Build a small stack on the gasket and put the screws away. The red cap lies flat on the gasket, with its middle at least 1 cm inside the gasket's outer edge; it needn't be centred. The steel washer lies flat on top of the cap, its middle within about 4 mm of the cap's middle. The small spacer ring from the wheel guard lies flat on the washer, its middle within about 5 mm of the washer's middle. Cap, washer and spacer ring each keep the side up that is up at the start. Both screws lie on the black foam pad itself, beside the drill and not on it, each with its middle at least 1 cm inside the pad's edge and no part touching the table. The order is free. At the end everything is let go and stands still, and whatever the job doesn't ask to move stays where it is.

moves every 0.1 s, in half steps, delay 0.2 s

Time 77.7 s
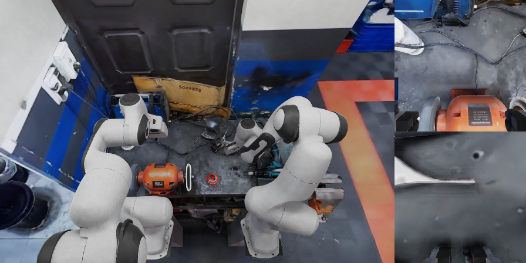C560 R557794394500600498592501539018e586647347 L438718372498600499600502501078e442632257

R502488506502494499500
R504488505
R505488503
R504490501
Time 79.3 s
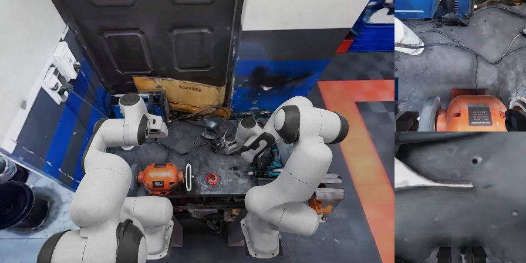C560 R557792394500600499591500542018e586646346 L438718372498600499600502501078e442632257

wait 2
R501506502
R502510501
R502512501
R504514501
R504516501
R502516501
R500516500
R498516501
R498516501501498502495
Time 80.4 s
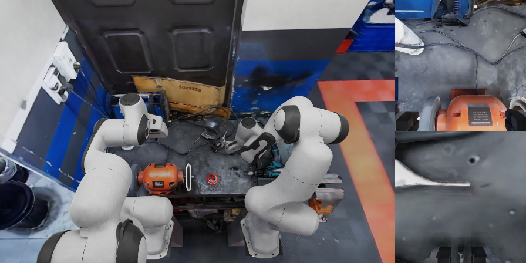C560 R558792394500600499591500541018e586646346 L438718372498600499600502501078e442632257

R496516501502498501495
R494514502
R493512504502500501505
R494508506
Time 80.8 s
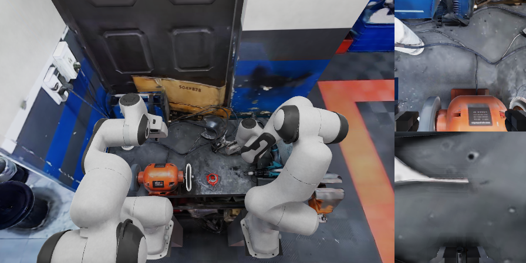C560 R558793394501600499591499542011e586646347 L438718372498600499600502501078e442632257

R497504509
R497502511
R499502509501500502495
R498502507500500500495
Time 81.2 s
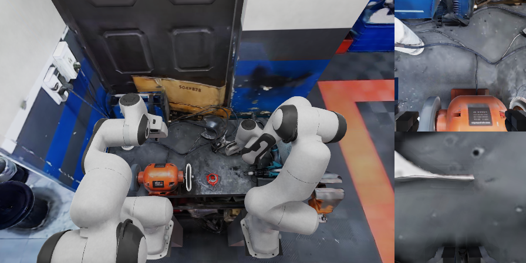C560 R558794394500600500591500542011e585647348 L438718372498600499600502501078e442632257

R499502504500500500495
hold
hold
R501502502498500501507
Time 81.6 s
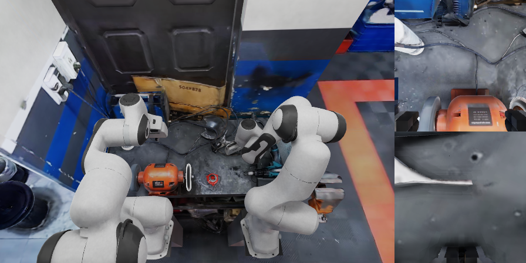C560 R557794394500600500591500542006e585647348 L438718372498600499600502501078e442632257

R501488504499502498500
R502476508499506496500
R525452494498516488500
R552432478497526482500
R598422445496536474500
R632416413499544469500
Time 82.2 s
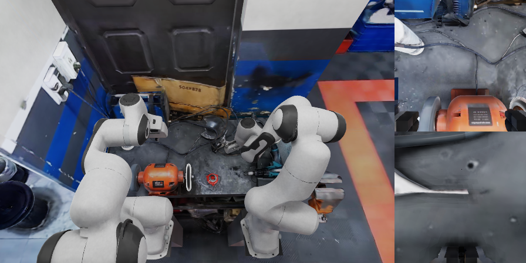C560 R558793396502600500593498538006e585645346 L438718372498600499600502501078e442632257

R646432388501546468500
R645452378501544468500
R615480391502538472500
R585502409501532475500
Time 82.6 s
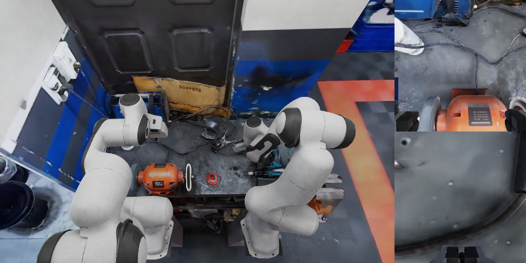C560 R577787389516599498597485518006e585640339 L438718372498600499600502501078e442632257

R550510437500524481500
R526510456500516485500
R508506472499508490500
R502500479498504494500
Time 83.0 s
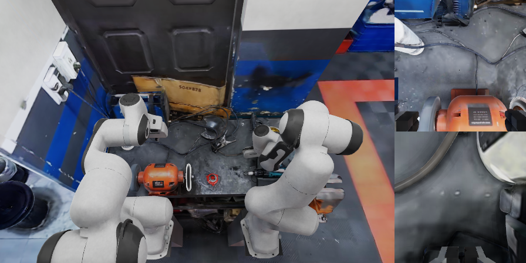C560 R588789379525597496597476504006e586638336 L438718372498600499600502501078e442632257

R502496485
R504492486
R505492488
R505492488
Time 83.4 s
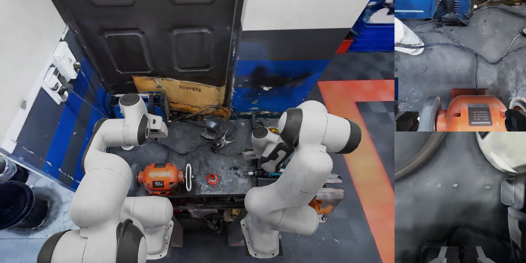C560 R588790378526597496597474502006e586639337 L438718372498600499600502501078e442632257

R505492488
R501492489
R501492489
R500492492
R500490492
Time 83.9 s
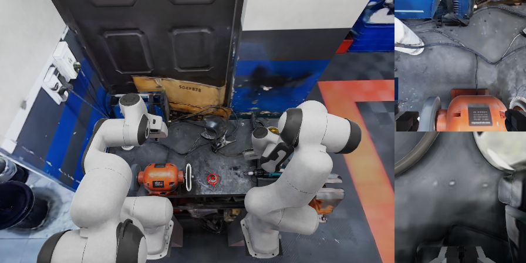C560 R588790378527596495596474502006e586638337 L438718372498600499600502501078e442632257

R501490496
R501490498
R502492499
R500494500
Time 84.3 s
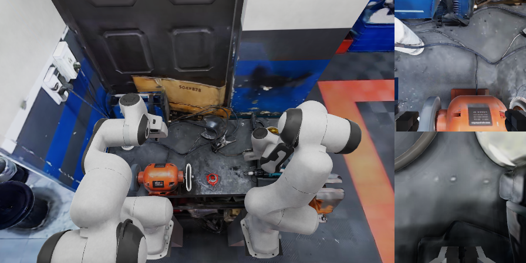C560 R588789377527596495596473502006e586638336 L438718372498600499600502501078e442632257

hold
hold
hold
hold
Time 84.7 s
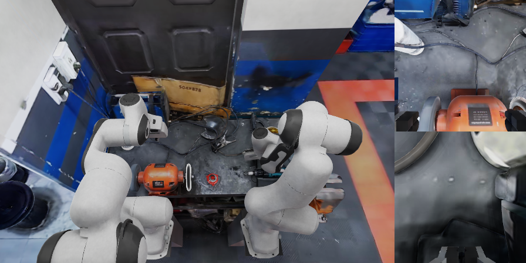C560 R588788377527596495596473502006e585637335 L438718372498600499600502501078e442632257

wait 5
R501508502
R501510502
R501514502
R501516502
R501516502
R501516502
R501516502500500500514
R501516502500500500513
R501514504500500500510
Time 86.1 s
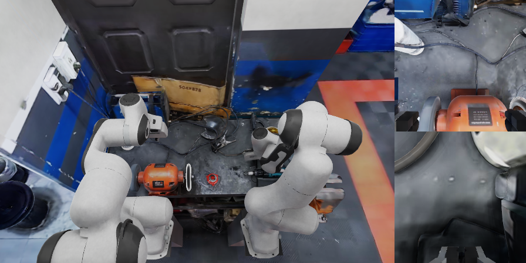C560 R588788376528596496596473502008e585637335 L438718372498600499600502501078e442632257

R500512506
R501508510
R500504508
R494490506
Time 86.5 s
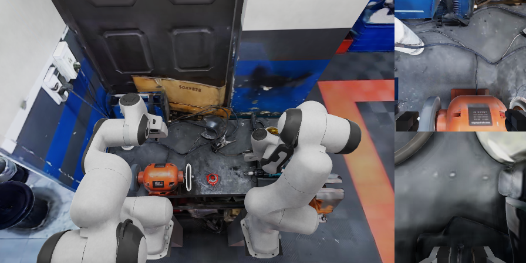C560 R588790376528596495596472502018e585638337 L438718372498600499600502501078e442632257

R487478506
R471446509501500504500
R455414510502500506500
R449374510504498511540
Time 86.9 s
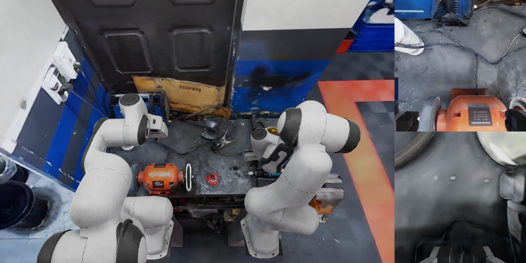C560 R588790377527596495596473502018e584637335 L438718372498600499600502501078e442632257

R457342496504498513540
R479340479504498513540
R500350466505498511527e409432298
R512384459504496507515
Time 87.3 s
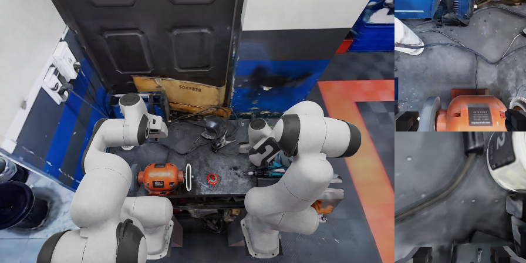C560 R578776384517598495598483501064e578632325 L438718372498600499600502501078e442632257

R512418459504498505505
R507454460
R503478463
R505490467
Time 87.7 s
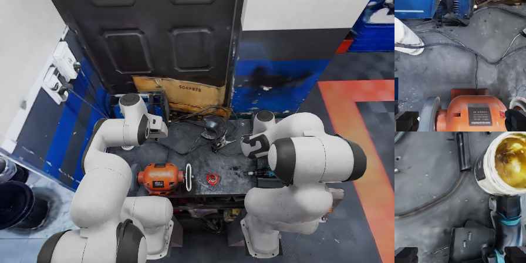C560 R579762383515599498599485501078e570626308 L438718372498600499600502501078e442632257

R505492469
R507490475
R505488482
R503488491
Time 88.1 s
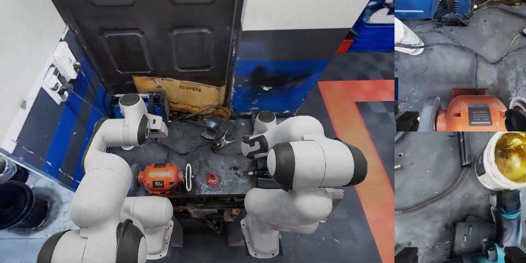C560 R579762381513599497599487501078e569625305 L438718372498600499600502501078e442632257

R501490496
R500496500
hold
R497504503
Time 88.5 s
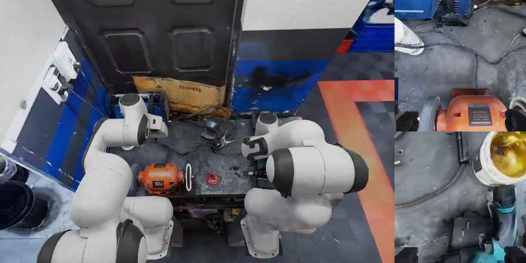C560 R580760379514599498599486501078e568625302 L438718372498600499600502501078e442632257

R497506503
R497506503
R497506503
R499506502
R499506502
R499506504
R499506504
R499506504
R499504504
R500502506
R500500506
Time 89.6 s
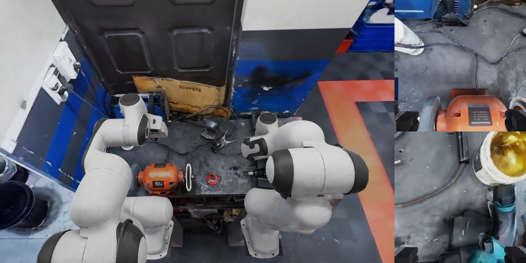C560 R579760378514599497599486501078e568625301 L438718372498600499600502501078e442632257

R500500508
R500498506
hold
hold
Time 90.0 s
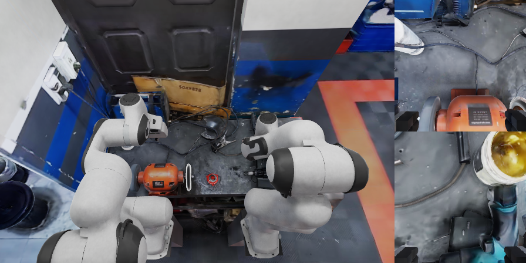C560 R579760379513599497599487501078e568625302 L438718372498600499600502501078e442632257

hold
hold
hold
hold
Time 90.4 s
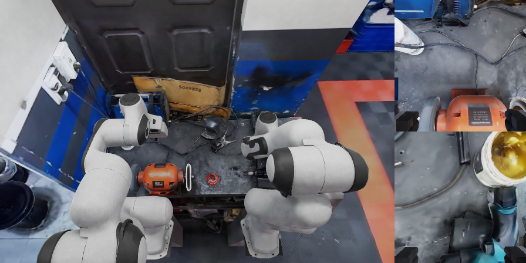C560 R579760379513599498599487501078e568625302 L438718372498600499600502501078e442632257

done
